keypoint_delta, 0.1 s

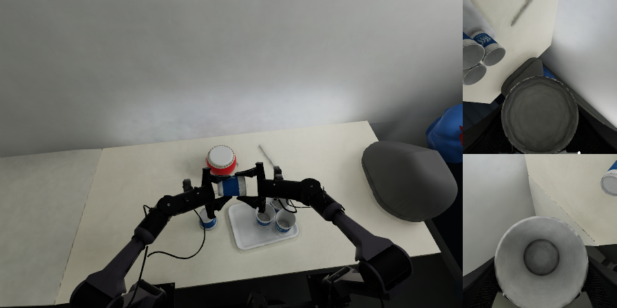R 18 756 390, -91 33 27, 6 73 -68, 76. L -29 756 385, 75 41 51, -6 -73 68, 63. Camera 1067, -1 83 56, 100 2 0

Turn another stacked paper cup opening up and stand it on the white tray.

R499503503503508501503501508 L500501499500483515502518481
